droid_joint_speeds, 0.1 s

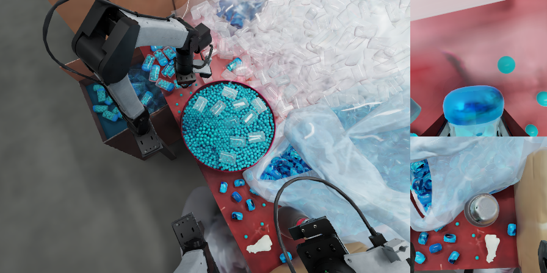R joints -13 77 99 -84 -5 -11, 275 -274 307, 48 -1 -88, 0 -100 1, 98. L joints 21 97 54 -53 -4 35, 225 329 15, -12 2 -99, -23 -97 1, 35. Camera 118 -70 723, 11 22 -97, 89 -45 0

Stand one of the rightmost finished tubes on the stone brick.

[0.00, 0.00, 0.00, 0.00, 0.00, 0.00, 0.00, -0.03, -0.24, 0.22, -0.25, -0.03, -0.04, 0.70]
